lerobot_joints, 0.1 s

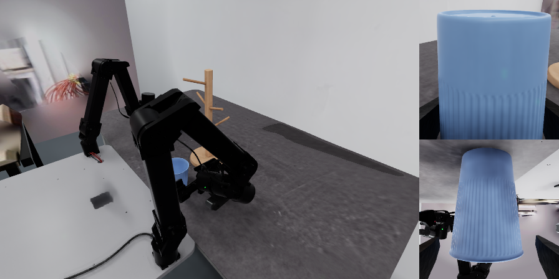R joints -11 86 38 -78 -63 48, 154 -186 98, -8 92 -38, -100 -9 -1, 87. L joints 9 117 37 70 59 8, 408 213 78, 61 -79 -8, -79 -61 3, 76. Camera -140 -642 554, 56 65 -52, 76 -65 0
{"right_j1.pos": -11.1, "right_j2.pos": 86.2, "right_j3.pos": 38.1, "right_j4.pos": -78.3, "right_j5.pos": -62.6, "right_j6.pos": 48.0, "right_grip.pos": 99, "left_j1.pos": 9.1, "left_j2.pos": 117.0, "left_j3.pos": 36.6, "left_j4.pos": 69.8, "left_j5.pos": 59.4, "left_j6.pos": 7.9, "left_grip.pos": 87}

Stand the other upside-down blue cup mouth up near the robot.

{"right_j1.pos": -11.2, "right_j2.pos": 86.2, "right_j3.pos": 38.3, "right_j4.pos": -79.3, "right_j5.pos": -62.4, "right_j6.pos": 47.4, "right_grip.pos": 100, "left_j1.pos": 9.1, "left_j2.pos": 116.5, "left_j3.pos": 36.5, "left_j4.pos": 69.9, "left_j5.pos": 59.3, "left_j6.pos": 8.0, "left_grip.pos": 74}
